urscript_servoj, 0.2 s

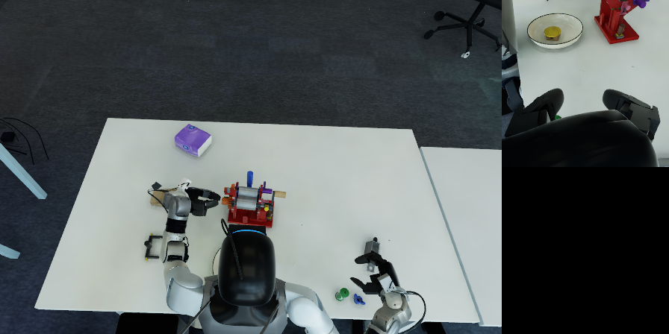R joints 48 -41 -64 -17 28 9 43, 112 -327 144, 32 78 -53, 93 -37 2, 46, tips -16 56 131, -17 110 128, -50 43 60. L joints -49 28 2 9 19 83 -68, 330 102 138, -11 -99 -1, 73 -7 -67, 37, tips 9 58 125, 10 103 132, 45 40 55. Camera -152 3 1053, 56 -1 -83, 2 -100 3
servoj([0.8415, -0.7135, -1.1153, -0.2906, 0.4830, 0.1529, 0.7518]) # right
rq_move(132) # right
set_thumb([-0.016, 0.056, 0.131]) # right
set_index([-0.017, 0.110, 0.128]) # right
set_middle([-0.050, 0.043, 0.060]) # right
servoj([-0.8524, 0.4887, 0.0299, 0.1534, 0.3399, 1.4410, -1.1894]) # left
rq_move(157) # left
set_thumb([0.009, 0.058, 0.125]) # left
set_index([0.010, 0.103, 0.132]) # left
set_middle([0.045, 0.040, 0.055]) # left

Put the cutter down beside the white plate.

servoj([0.8650, -0.6411, -1.1342, -0.1637, 0.4432, 0.0468, 0.7960]) # right
rq_move(116) # right
servoj([-0.8545, 0.5520, 0.0492, 0.2427, 0.3192, 1.3477, -1.2260]) # left
rq_move(129) # left
set_thumb([0.008, 0.059, 0.125]) # left
